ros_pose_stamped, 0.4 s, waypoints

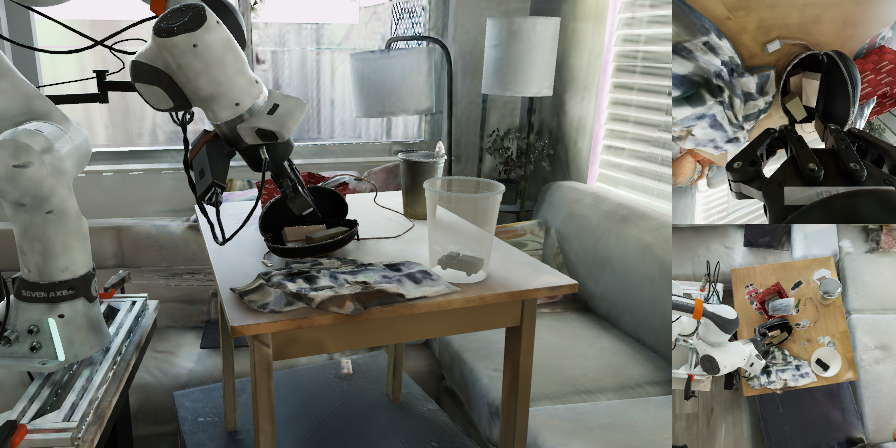R 420 -74 85, 46 40 -79, -19 92 36, 34. Camera 389 -972 327, 8 95 -29, 100 -8 0
pose: {position: {x: 0.4196, y: -0.0739, z: 0.0853}, orientation: {x: -0.045, y: 0.946, z: 0.200, w: 0.251}}
gripper: {position: 0.0345}

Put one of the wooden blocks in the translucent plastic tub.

pose: {position: {x: 0.4275, y: -0.0675, z: 0.0794}, orientation: {x: -0.234, y: 0.942, z: 0.104, w: 0.219}}
